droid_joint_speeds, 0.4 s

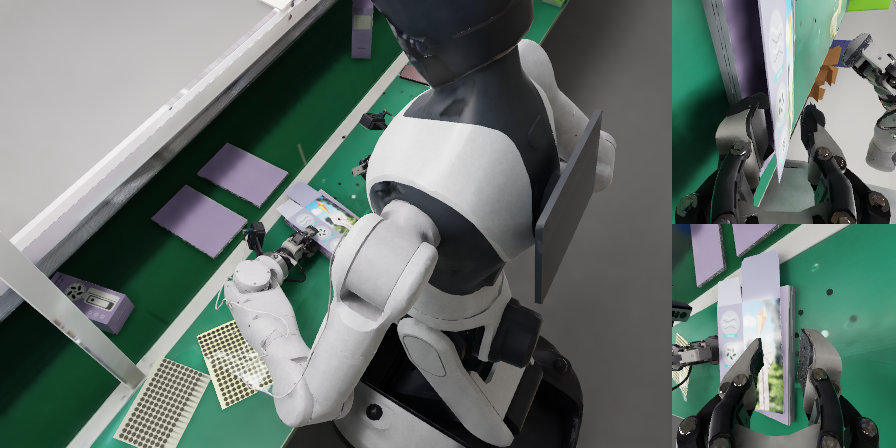R joints -132 -72 90 -139 -41 18 34, 276 -173 113, 71 32 -63, -15 -80 -58, 31. L joints 77 -59 -54 -86 -9 -11 -57, 290 30 61, 0 -93 -37, -7 -37 93, 25. Camera -132 579 1148, 30 -47 -83, -84 -54 0

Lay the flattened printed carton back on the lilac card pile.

[0.00, 0.00, 0.00, 0.00, 0.00, 0.00, 0.00, 0.74, 0.00, 0.06, -0.04, 0.02, -0.05, -0.05, -0.04, 0.57]
